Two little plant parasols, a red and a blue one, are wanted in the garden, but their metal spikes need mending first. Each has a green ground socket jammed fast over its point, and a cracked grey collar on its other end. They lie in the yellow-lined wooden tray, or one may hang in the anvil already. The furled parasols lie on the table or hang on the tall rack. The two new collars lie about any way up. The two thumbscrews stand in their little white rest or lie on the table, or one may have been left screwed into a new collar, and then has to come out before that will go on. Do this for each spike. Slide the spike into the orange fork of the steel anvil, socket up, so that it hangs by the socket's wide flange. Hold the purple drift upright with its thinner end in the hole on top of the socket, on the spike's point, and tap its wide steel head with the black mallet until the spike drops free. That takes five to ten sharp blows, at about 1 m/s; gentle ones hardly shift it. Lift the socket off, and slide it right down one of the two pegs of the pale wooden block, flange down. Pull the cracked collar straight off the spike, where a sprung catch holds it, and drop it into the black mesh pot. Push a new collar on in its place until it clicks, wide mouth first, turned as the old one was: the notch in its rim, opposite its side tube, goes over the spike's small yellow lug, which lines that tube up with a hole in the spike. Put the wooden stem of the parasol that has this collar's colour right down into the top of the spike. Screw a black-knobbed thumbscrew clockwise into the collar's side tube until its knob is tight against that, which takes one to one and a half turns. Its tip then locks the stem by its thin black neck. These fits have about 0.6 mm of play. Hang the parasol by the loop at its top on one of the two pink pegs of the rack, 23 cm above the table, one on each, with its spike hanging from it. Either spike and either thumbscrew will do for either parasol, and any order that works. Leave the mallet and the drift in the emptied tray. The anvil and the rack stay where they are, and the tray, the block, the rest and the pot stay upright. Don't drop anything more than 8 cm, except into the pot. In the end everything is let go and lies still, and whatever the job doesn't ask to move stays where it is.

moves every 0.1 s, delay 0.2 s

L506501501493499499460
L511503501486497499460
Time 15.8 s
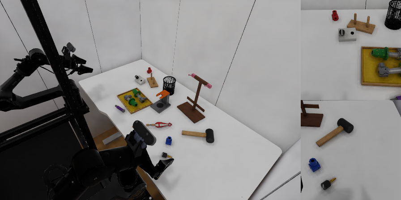C542 R507614314573548549558496418100 L416611439573548550557499418100

L518504503481495498472
L524502504479493497491
L528501506479492496500
L530500509479491495500
L530501511480490496500
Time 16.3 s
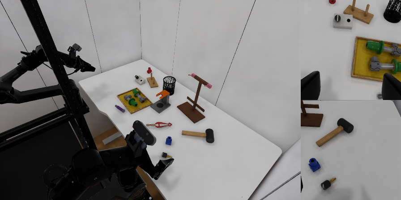C542 R507614314573548549558496418100 L421615440569559543562484423058

L530502512481490496500
L530504512481490496500
L530505513482489496500
L529506514482487497500
L529507515482486497500
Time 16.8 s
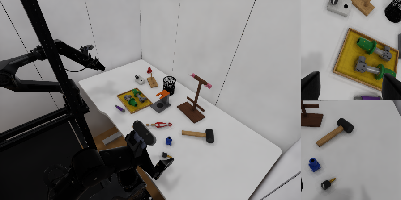C542 R507614314573548549558496418100 L431618443564569534571465439058

L528509515483486498500
L528510516484487499500
L528511516483486499500
L527512515483485500500
L526513515483485500500
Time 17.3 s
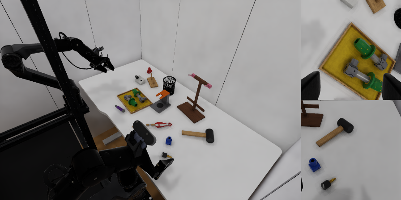C542 R507614314573548549558496418100 L442625449556578526581453466058

L525515516484484501500
L525516515484484502500
L525517514483484503500
L525517512483484503500
L525518510483484504500
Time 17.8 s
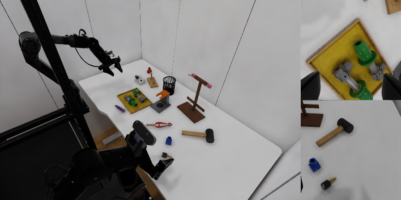C542 R507614314573548549558496418100 L451633455547587516588453496058

L523519508483484505500
L522519505483484506500
L522520502483485507500
L522521499483485508500
L522521495484486509500
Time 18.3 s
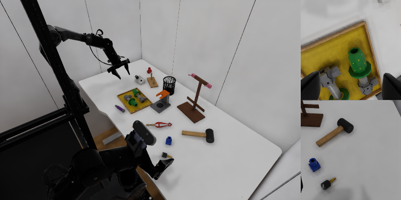C542 R507614314573548549558496418100 L460642459537593505589463526058

L520519492486488508500
L516516491489490507500
L512513492492492505500
L510511493494494504500
L508509493495495503500
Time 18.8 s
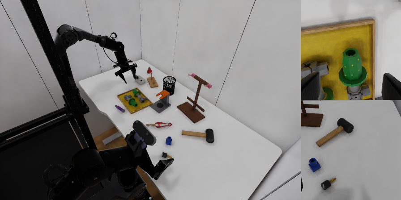C542 R507614314573548549558496418100 L468650459527596494586479547058

L507508493496496502500
L507507494496497502500
L508506494496497502500
L508506494496497502500
L506505494497497502500
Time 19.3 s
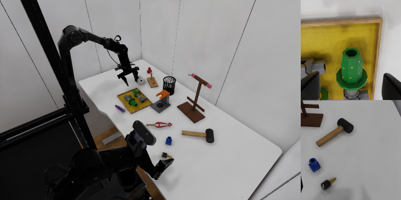C542 R507614314573548549558496418100 L470655458523597491583485553058

L504503495497498501500
L503501496
L502500496
L502499497
L502499497
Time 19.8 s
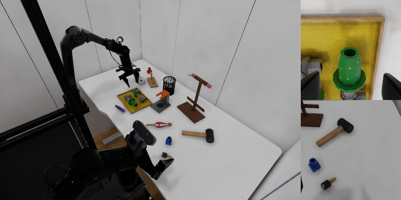C542 R507614314573548549558496418100 L471656457522597489582488556058

L501500497
L501500497
L501500498
hold
hold
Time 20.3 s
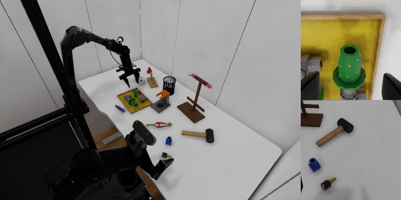C542 R507614314573548549558496418100 L472656456522597488582488556058

hold
L502512498
L504522497499500501500
L504527496499500502500
L503526497
L503521498
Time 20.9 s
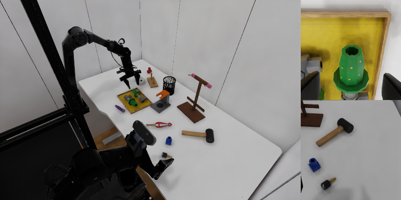C542 R507614314573548549558496418100 L473660455520597486582491556058

L502517499501501500500
L502514499
L501513500
L501512500
L501511500
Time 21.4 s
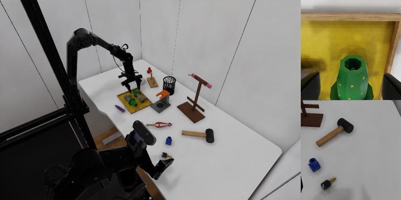C542 R507614314573548549558496418100 L474667454519597486582493557058

L501511499
L500510500
L500507500
L499504501
L499503501
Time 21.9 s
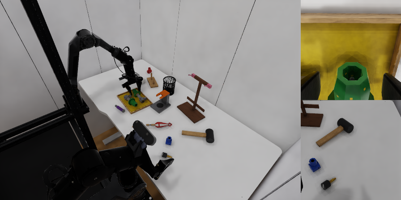C542 R507614314573548549558496418100 L475671453519597486582493557058

L499503501
L499503501
L499502501
hold
hold
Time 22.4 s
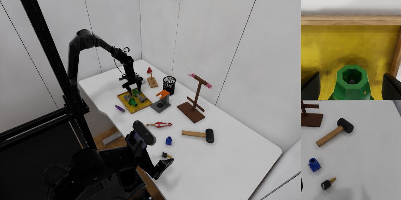C542 R507614314573548549558496418100 L474671453519597486582492556058

hold
hold
L500500500500500500460
L500500500500500500460
L500500500500500500460
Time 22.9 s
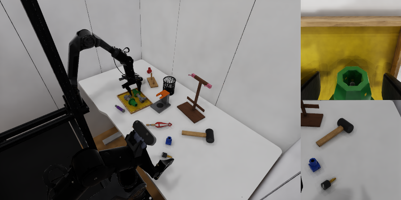C542 R507614314573548549558496418100 L474671453519597487583492556050

L500500500500500500471
L500500500500500500471
L500500500500499500471
L500492500
L500485500
L502471498500501499490
L505457496500503497490
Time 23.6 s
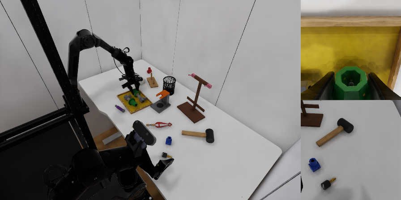C542 R507614314573548549558496418100 L474671453519597487582492556030

L513456488502509492490
L519461481503513488490
L524469475503516486490
L526473473504517484490
L525476474505518483490
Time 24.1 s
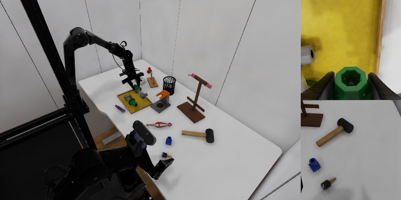C542 R507614314573548549558496418100 L478659449525596486586485548030

L525478476507517483490
L525481477508517483490
L525482477509516483490
L524483479510516483490
L523483479511515483490
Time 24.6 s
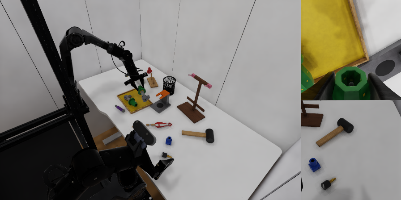C542 R507614314573548549558496418100 L486653439538591483590467526030

L522484481512514483490
L522485481513514483490
L521486482515513483490
L520486483516513483490
L518487485516512483490
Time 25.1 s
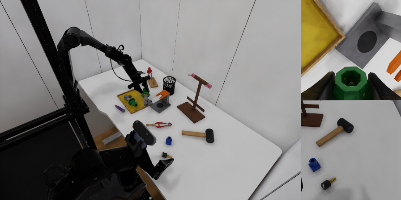C542 R507614314573548549558496418100 L494651429552584485585447500030

L517487486517511484490
L516487488518510485490
L515487489519509485490
L514487491520508486490
L512487492521507486490
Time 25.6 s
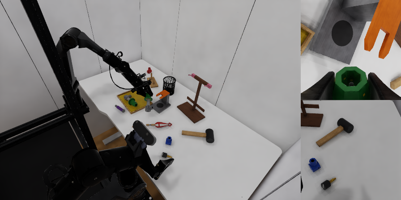C542 R507614314573548549558496418100 L500650422565575491571435472030

L511488494521505488490
L510488495522505488490
L508489498523504490490
L507489499523503491490
L506489500523502492490
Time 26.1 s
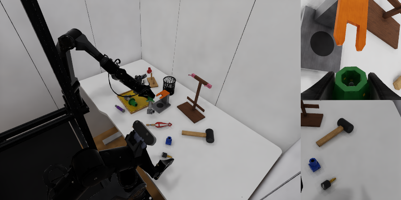C542 R507614314573548549558496418100 L503648417577564504555438444030

L505489502523501493490
L504488503522501494490
L504488503522500494490
L504487503522500495490
L504487503523499495490
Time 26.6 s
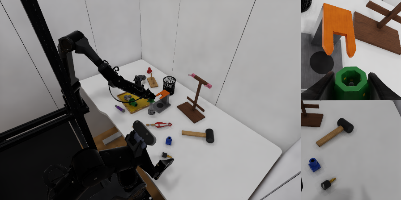C542 R507614314573548549558496418100 L504646416582555519548454425030

L504487504523499496490
L504486504522498496490
L506484504523498496490
L508482503523498496490
L511485504518498496490
